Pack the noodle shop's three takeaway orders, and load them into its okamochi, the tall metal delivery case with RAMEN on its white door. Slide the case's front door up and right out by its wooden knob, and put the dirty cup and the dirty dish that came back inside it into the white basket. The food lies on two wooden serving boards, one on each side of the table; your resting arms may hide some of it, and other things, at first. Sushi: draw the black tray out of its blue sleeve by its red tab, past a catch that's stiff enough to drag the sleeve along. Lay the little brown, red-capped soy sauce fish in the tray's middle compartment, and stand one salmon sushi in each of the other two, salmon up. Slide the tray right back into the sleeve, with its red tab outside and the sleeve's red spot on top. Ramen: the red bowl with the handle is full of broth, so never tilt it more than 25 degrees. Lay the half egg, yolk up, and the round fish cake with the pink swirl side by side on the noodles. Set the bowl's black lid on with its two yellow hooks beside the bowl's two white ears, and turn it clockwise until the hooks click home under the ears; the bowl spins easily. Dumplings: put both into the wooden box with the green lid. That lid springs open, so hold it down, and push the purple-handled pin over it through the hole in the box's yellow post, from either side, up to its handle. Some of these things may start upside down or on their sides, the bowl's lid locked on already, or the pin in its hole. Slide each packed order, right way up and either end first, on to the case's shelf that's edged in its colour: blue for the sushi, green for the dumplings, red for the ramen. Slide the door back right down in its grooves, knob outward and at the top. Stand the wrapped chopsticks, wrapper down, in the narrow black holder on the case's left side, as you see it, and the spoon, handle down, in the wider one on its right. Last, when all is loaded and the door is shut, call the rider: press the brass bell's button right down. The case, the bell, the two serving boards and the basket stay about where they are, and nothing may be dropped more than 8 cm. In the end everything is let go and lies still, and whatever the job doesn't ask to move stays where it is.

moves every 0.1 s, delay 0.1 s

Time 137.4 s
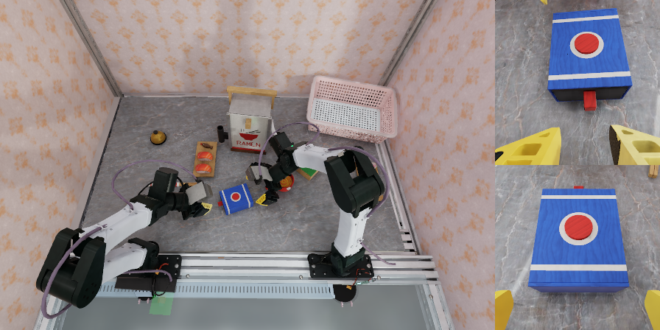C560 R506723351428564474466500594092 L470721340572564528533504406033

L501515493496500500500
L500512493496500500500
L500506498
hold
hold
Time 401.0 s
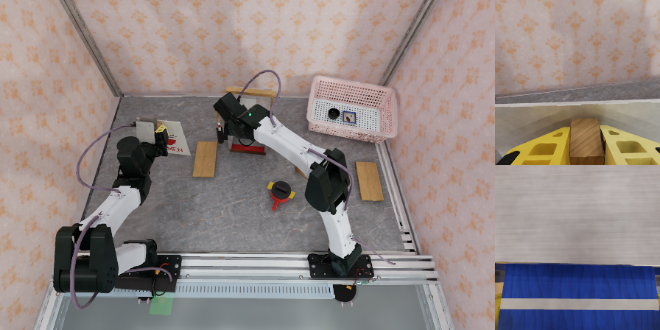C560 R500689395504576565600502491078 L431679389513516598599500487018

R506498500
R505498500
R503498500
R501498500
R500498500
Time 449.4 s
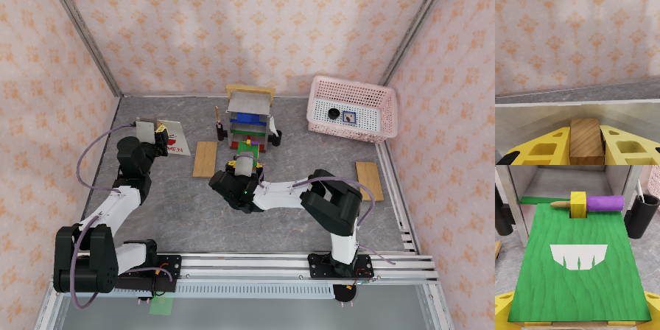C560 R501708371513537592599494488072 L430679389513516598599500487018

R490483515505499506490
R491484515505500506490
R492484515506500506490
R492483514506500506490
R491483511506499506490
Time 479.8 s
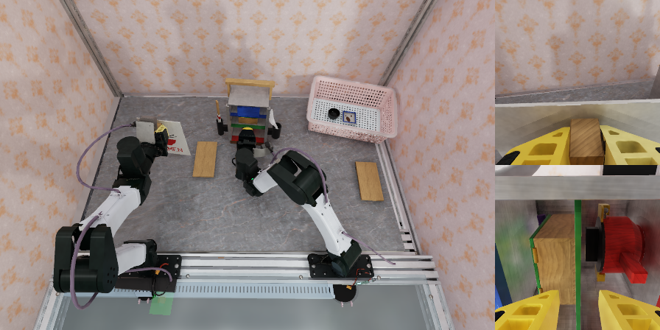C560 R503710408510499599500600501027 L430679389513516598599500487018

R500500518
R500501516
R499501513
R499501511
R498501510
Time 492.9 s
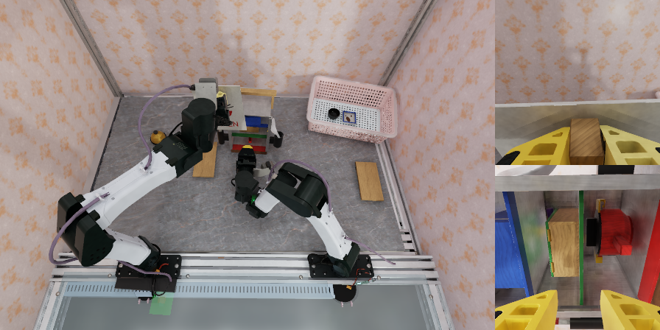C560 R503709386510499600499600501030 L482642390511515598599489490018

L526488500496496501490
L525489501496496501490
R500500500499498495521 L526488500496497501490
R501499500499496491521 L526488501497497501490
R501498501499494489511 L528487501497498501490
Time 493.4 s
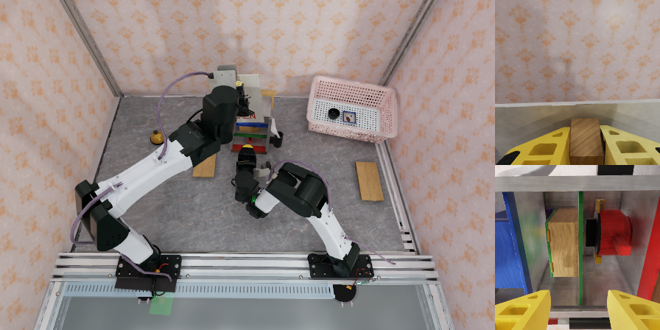C560 R503710386509500600502600500050 L494632390511514598599486490018

R502492500500491485500 L522494510498498501490
R504487499501489481500 L514501518498498501490
R507484497501487477500 L506510523497497502490
R509483498502487476500 L503515524496498503490
R509483498502486475500 L499514518496498503490
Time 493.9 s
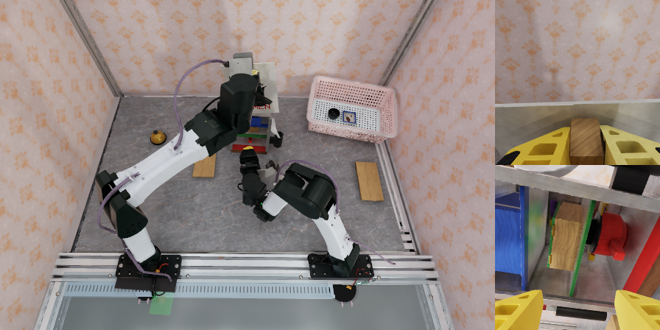C560 R506708383499501600525597499050 L502629395511513599598484491018

R508485498502486475500 L499511511497499502490
R508487497503485474500 L501507504497500502490
R507489497503485473500 L502506503
R507492496503485472500 L502506503
R507492495503484472500 L502507503497501502490
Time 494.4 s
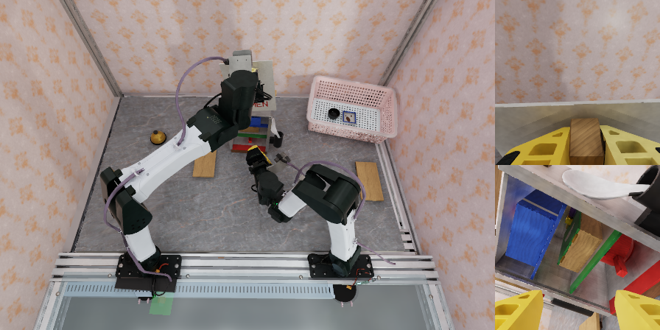C560 R512701380484501599550586507050 L501629397510513599599485492018

R507494494503484472500 L502508503498501502490
R507496494503484471500 L501507502
R506498493504484471500 L500505502
R506499493504483471500 L499503501
R507500492504483471500 L500502501
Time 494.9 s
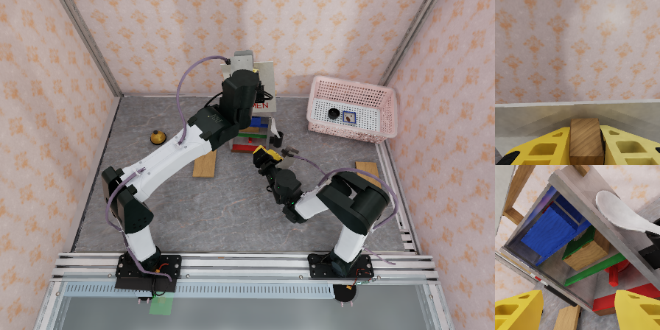C560 R517696377470502595571567521050 L501631398510515598599486492018

R507499492505482472500 L500502500
R507499490506482473500 L500502500
R506501490506482473500
R506502489506481473500
R506501488507481474500
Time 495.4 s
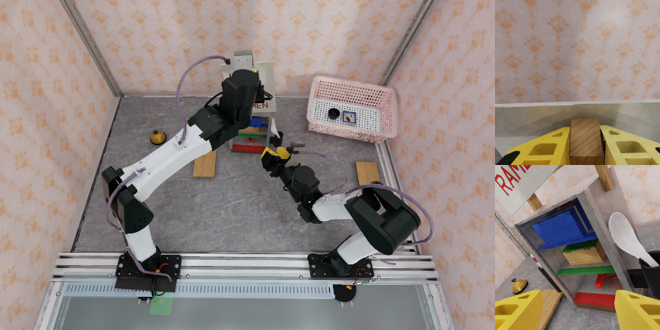C560 R523691374455504589582542539050 L501631398510515598599486492018

R507501487508481475500
R506502486508481475500
R506501488508482477500
R506501489508483481500
R504502490506485484500
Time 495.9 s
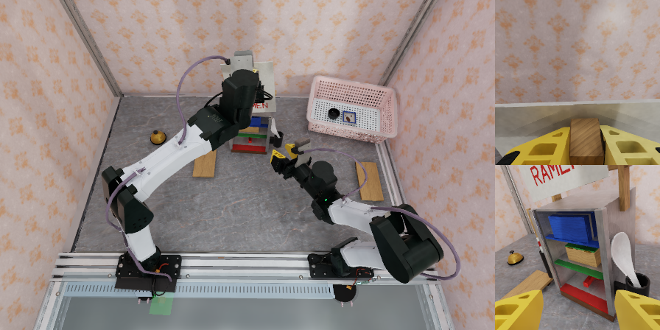C560 R529686371443505582582514556050 L501631398510515598599486492018

R500505492503488488500
R500504494502491492500
R502502497501494494500
R505499499502496496500
R506496500502497497500
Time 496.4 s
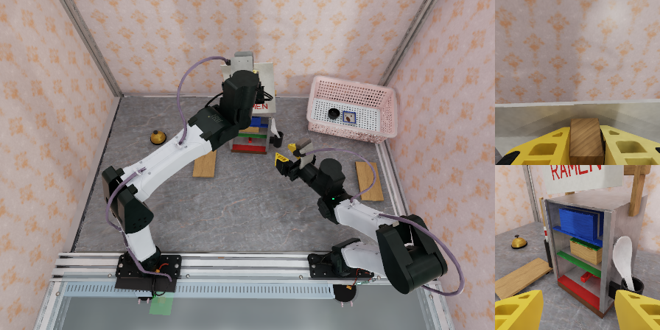C560 R530686369437508577578504563050 L501632398510516598599487492018

R506495500503497497500
R505496500502497497500
R502497500501497498500
hold
hold
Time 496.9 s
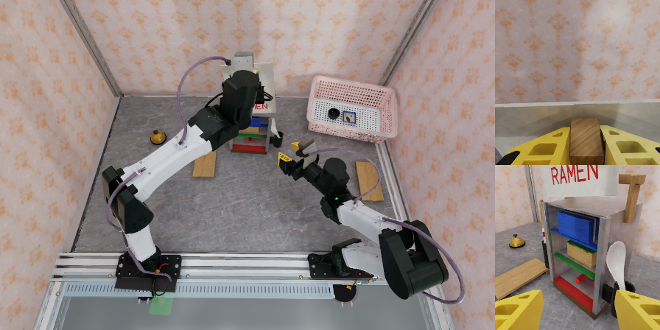C560 R532685369437507577577500564050 L501632398510516598599487492018

hold
hold
R500498502
R500497502
R499496502
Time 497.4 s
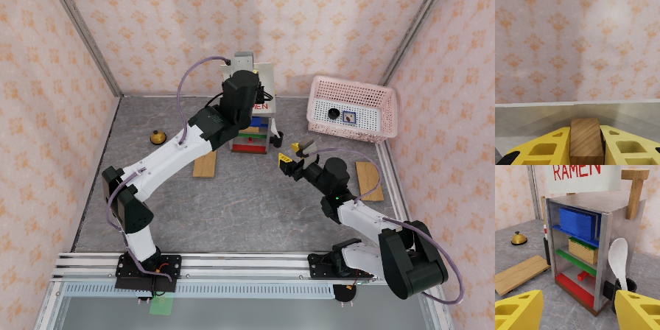C560 R532686369435508576576500565050 L501632398510516598599487492018

R499496502
R499496502
R500498502
hold
hold
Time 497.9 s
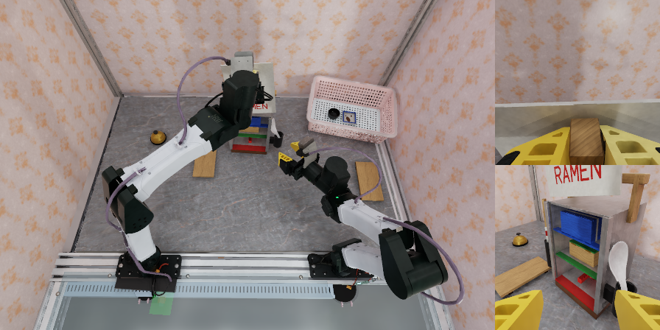C560 R532684369435507576576500565050 L501632398510516598599487492018

hold
L501500497
L503502495
L502504495
L500504497
L499503497
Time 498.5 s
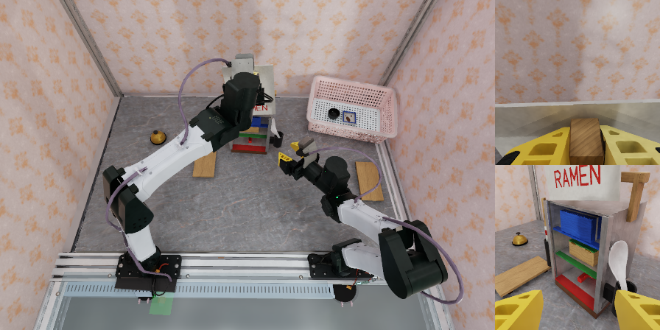C560 R532685369435508576576500565050 L502635398510517598599488492018

L498501496
L498499496
L497497495502499497490
L496494495
L496493494
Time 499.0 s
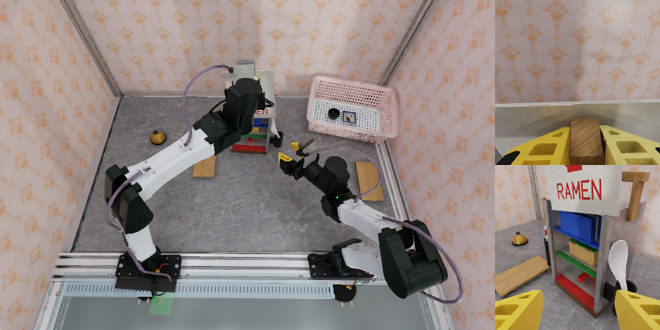C560 R532685369435508576576500565050 L502638399510516598599487492018

L495494498
L493494501500498499490
L494494503
L497494503500498499490
L497494505500497499490
L497493506500497499490
L497494506500497499490
L497496505500497499490
L497496505500497499490
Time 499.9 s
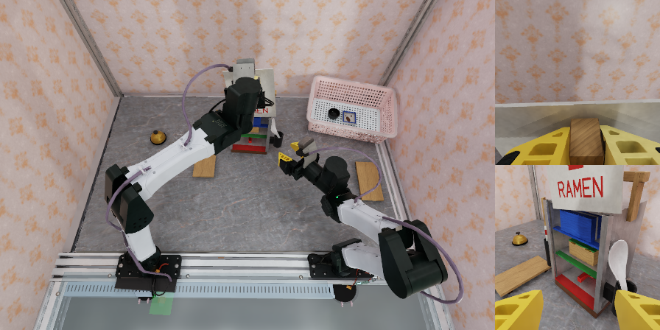C560 R532685369435508576576500565050 L502638399510516598599487492018

L497496505500497499490
L497496505500497499490
L497497505500497499490
L495496504
L493496503501498499490
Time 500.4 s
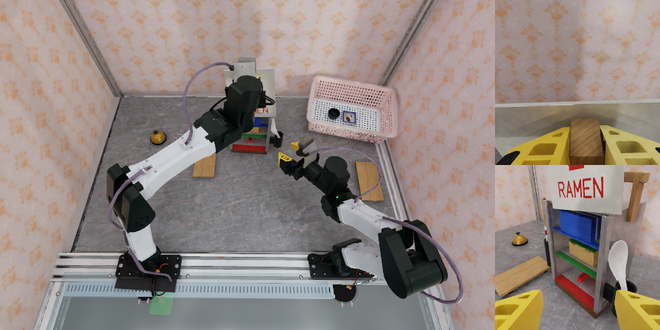C560 R532685369435507576576500565050 L503638400509518598599488493018

L492496502
L490496502
L489497502502498500490
L488497502
L487497501502498501490
L486497501502498502490
L485498501502498502490
L484498500502498502490
L486498499502497502490
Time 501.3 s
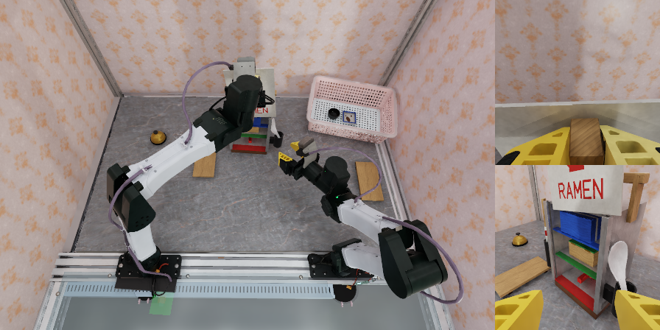C560 R532685369435507576576500565050 L502638400510518598599488492018

L488496497502497502490
L489496497502497502490
L489496497502497502490
L490496496502498503490
L491497496502499503490
L492497495502499504490
L492497495502500504490
L493498495502500504490
L493498495502500505490
L494498494502501505490
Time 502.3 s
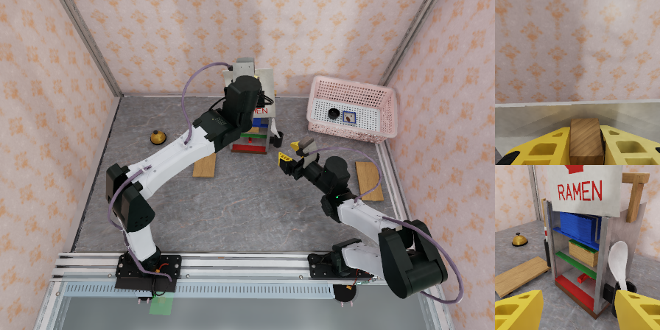C560 R532685369435507576576500565050 L502638400510518598599487492018

L495499494502501506490
L496499494502501506490
L496500494502502507490
L497500493502502507490
L498500493502502507490
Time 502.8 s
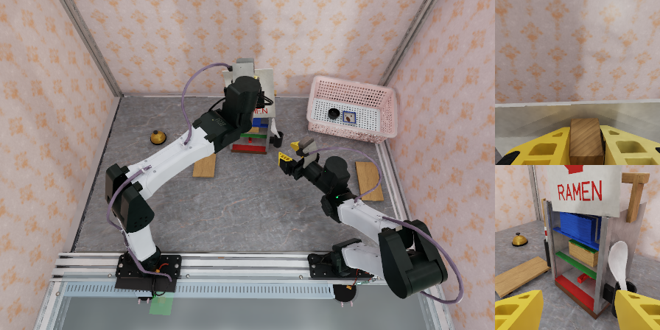C560 R532685369435507576576500565050 L502638400510517598599487492018

L497500494502502507490
L497500494502502507490
L498500494501502507490
L498500494501502507490
L498500494501502507490
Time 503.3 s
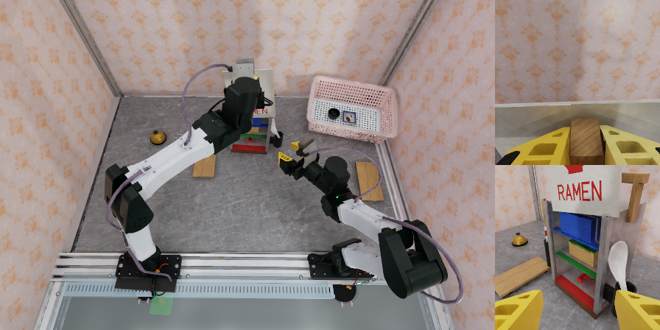C560 R532685369435507576576500565050 L502638400510516598599487492018

L497500494501502507490
L498500496500502507490
L499501497500501505490
L500503498
L500503498
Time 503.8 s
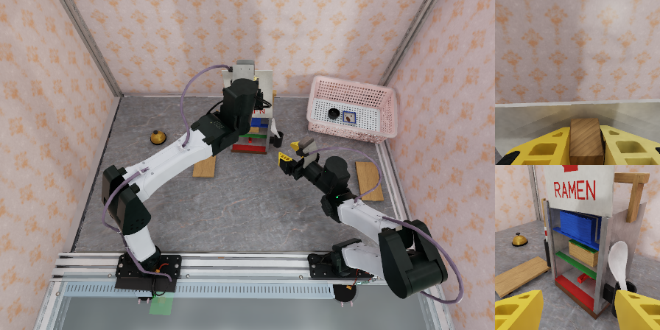C560 R532685369435507576576500565050 L501638399511515598599492490018

L500503498
L500502498
L499503499
L499503499
L499503499
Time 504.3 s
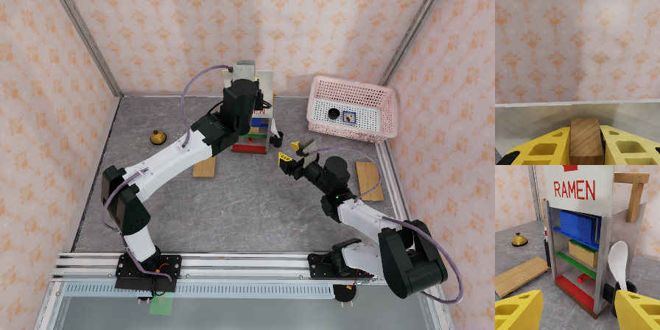C560 R532685369435507576576500565050 L502638398512514598599493489018

L499503499
L499503499
L495502501498499500490
L491502504499498499490
L490502504499497499490
L489501505499497498490
L487500506499497498490
L486500507499496497490
L485500507499496497490
L484499507499495497490
L486500506499495497490
L488500505499495498490
L489501505499494498490
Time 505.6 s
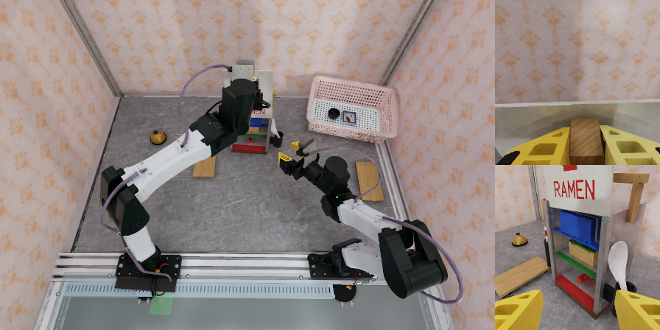C560 R532685369435507576576500565050 L502638398513515598599492488018

L489501505499494499490
L489501505499494499490
L490501504499493499490
L490502504499494500490
L491502504499494500490
L491502504499494500490
L492502503499495500490
L492502503499495500490
L493502503500495501490
L493502503500496501490
L493502502500496501490
L494503502500496501490
L494503502500497502490
L494503502500497502490
L495503502500498502490
L495503502500498502490
L495503502499498502490
L495503502499498502490
L495503502499498502490
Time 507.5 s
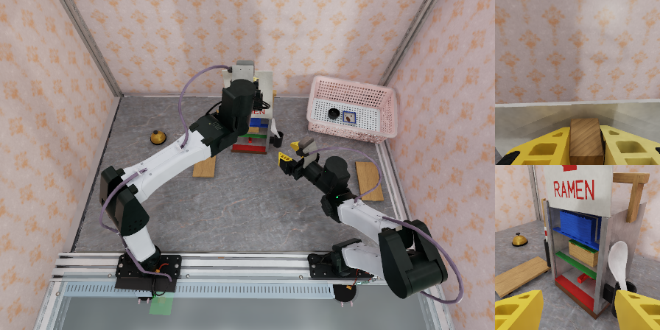C560 R532685369435507576576500565050 L502638398513514598599492488018

L495503502499498502490
L495503502499498502490
L495503502499498502490
L495503502
L495503502
L496503502
L496503502
L496502502
L496501502
L496501502
L496501502
L496501502
L496501502
L496501502
L497501501
L497501501
L497501501
L497501501
L493501503500497500490
L490500505499496499490
L488500506499496499490
L488499506499496498490
L492499504500497497490
L494499504500497497490
L496500503500497497490
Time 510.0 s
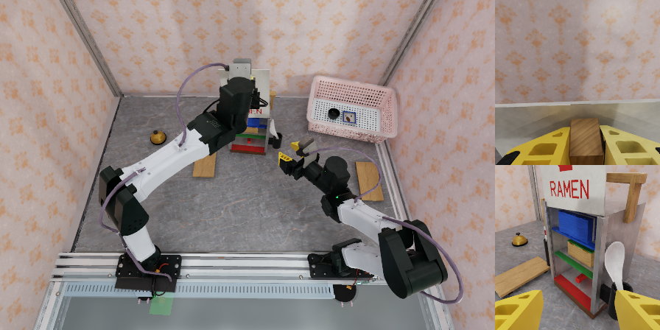C560 R532685369435507576576500565050 L499638399510516598599493491018

L498500501500497497490
L499501501500497498490
L499501501500497498490
L499501501500496499490
L500501501500496499490
L500501500500496499490
L500502500501496499490
L501502499501497500490
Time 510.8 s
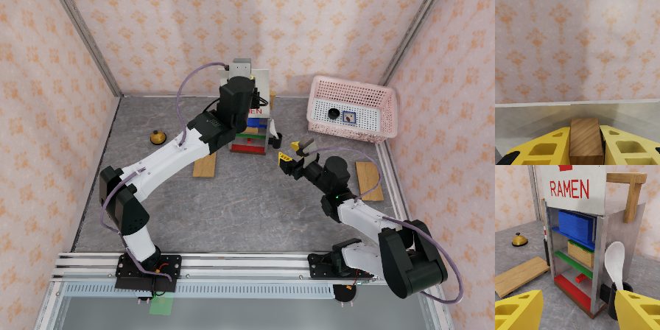C560 R532685369435507576576500565050 L499638399510516598599493491018

L502502499
L502502499
L502502499501498500490
L502502498
L503502498501499501490
L503502498
L504503498501500501490
L504503498
L504504499501502502490
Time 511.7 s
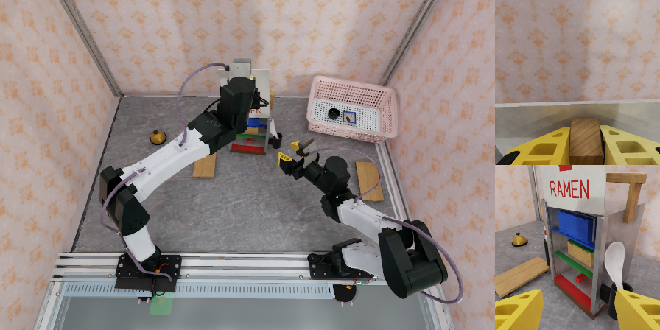C560 R532685369435507576576500565050 L499638399509516598599493492018

L504504499
L504504499
L502504499
L502504500
L501504501
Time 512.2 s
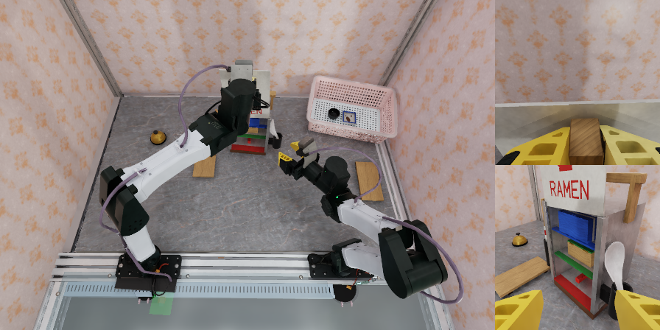C560 R532685369435507576576500565050 L500638398509514599600495492018

L502504501
L502503501
L502504501
L502504501
L502503501
L502503501
L502503501
L502503501
L503503501
L504503500499503500490
L504502500500503499490
L505501500500504499490
L505501499500504499490
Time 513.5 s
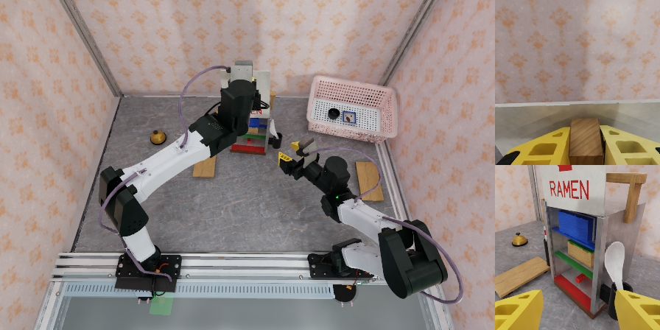C560 R532685369435507576576500565050 L499638398509514599599495492018

L506501499500504499490
L506501499500505499490
L506501499500505499490
L506502499500505499490
L506502499499505499490
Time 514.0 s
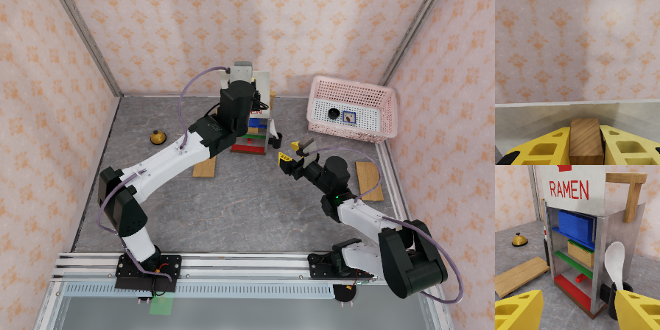C560 R532685369435507576576500565050 L499638398510513599599494491018

L507502499499505499490
L506502499499505500490
L506502498500505500490
L506502498500504500490
L504498497500503499490
